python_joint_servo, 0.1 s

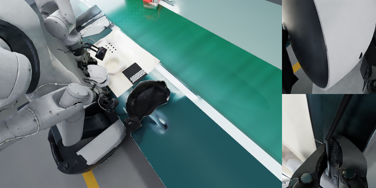R joints -146 -89 84 -137 -2 43 10, 144 -144 11, 45 27 -85, -88 -3 -47, 3. L joints -31 -93 36 -121 -73 33 -13, 147 -38 124, -14 -15 -98, -65 -74 20, 68. Camera 187 -578 625, 14 43 -89, 78 -60 -16
right.servo_j([-2.553, -1.561, 1.472, -2.390, -0.035, 0.752, 0.172])
right.gripper.move(0.003)
left.servo_j([-0.538, -1.619, 0.624, -2.111, -1.271, 0.578, -0.230])
left.gripper.move(0.068)

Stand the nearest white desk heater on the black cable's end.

right.gripper.move(0.000)
left.servo_j([-0.524, -1.588, 0.664, -2.088, -1.226, 0.510, -0.276])
left.gripper.move(0.028)
